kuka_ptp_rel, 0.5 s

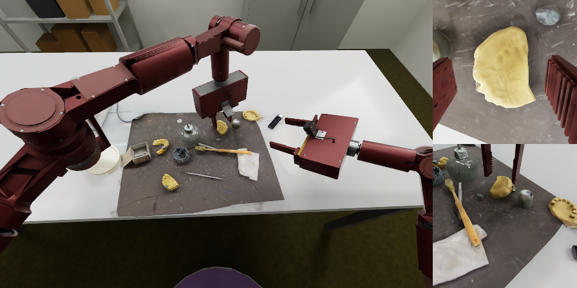R joints 145 -65 -90 -107 74 72 -38, 604 -184 130, 53 76 -38, 82 -57 1, 92. L joints -36 112 17 -23 -111 86 105, 712 -17 52, -7 -4 -100, -52 86 0, 51. Base. Head 0 58. Camera 296 0 560, 54 0 -84, 0 -100 -1

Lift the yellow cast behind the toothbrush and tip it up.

L: PTP_REL {A1 1.87, A2 1.82, A3 5.46, A4 4.32, A5 -4.43, A6 -1.46, A7 2.15}
L: GRIP(51.0)
